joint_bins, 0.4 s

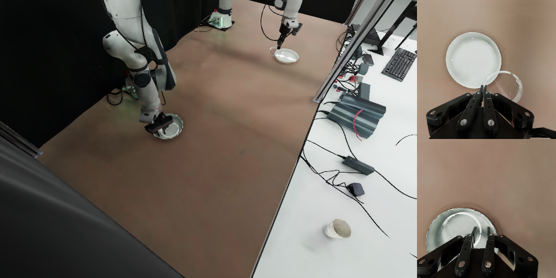R joints -14 8 -18 -161 17 171 -25, 307 -748 21, 3 -2 -100, -41 -91 1, 29. L joints -12 28 -9 -111 7 138 -24, 584 314 82, -1 0 -100, -2 -100 0, 4. Camera 837 -1133 863, -28 48 -83, 85 52 1

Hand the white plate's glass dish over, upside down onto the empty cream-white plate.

129 128 126 129 125 126 130 0 128 128 128 128 128 128 128 0
